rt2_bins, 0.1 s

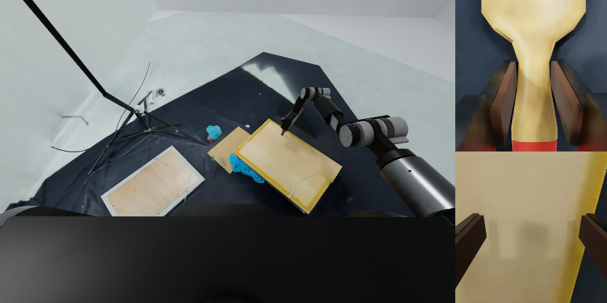R 760 -373 133, 0 0 -100, 77 -64 0, 58. L -32 998 19, 40 10 -91, 23 -97 0, 21. Base. Camera 136 1 929, 51 0 -86, 0 -100 0

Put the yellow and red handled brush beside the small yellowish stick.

0 128 128 128 128 128 128 56 128 128 134 128 128 128 255 128 128 128
